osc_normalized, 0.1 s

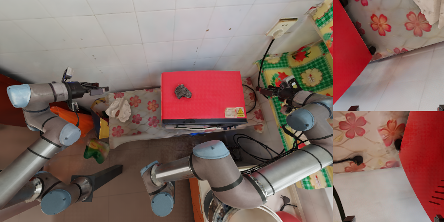R 628 -834 316, 64 31 -70, -20 95 24, 88. L 592 44 360, 47 -55 -69, 42 83 -38, 87. Camera 303 -291 976, 26 0 -97, 2 -100 1

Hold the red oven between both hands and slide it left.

[0.000, 0.000, 0.000, 0.000, 0.000, 0.000, -1.00, 0.024, -0.155, -0.078, -0.058, -0.021, -0.071, -0.99]
